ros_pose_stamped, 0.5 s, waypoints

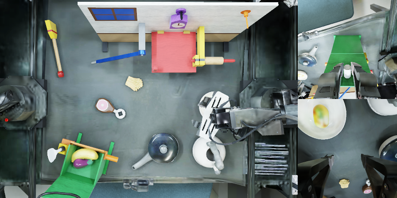R -32 -187 109, -1 18 -98, -91 42 8, 51. L -300 232 225, 37 -10 -92, 27 96 0, 16. Camera 1 2 868, 2 -2 -100, 1 -100 2
right_pose: {position: {x: -0.0319, y: -0.1870, z: 0.1086}, orientation: {x: -0.535, y: 0.840, z: 0.077, w: 0.046}}
right_gripper: {position: 0.0508}
left_pose: {position: {x: -0.3001, y: 0.2317, z: 0.2248}, orientation: {x: 0.133, y: 0.972, z: -0.025, w: 0.194}}
left_gripper: {position: 0.0159}

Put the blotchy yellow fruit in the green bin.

right_pose: {position: {x: -0.0132, y: -0.2422, z: 0.0783}, orientation: {x: -0.520, y: 0.854, z: 0.017, w: 0.011}}
right_gripper: {position: 0.0510}
left_pose: {position: {x: -0.2999, y: 0.2318, z: 0.2245}, orientation: {x: 0.133, y: 0.972, z: -0.025, w: 0.194}}
left_gripper: {position: 0.0135}
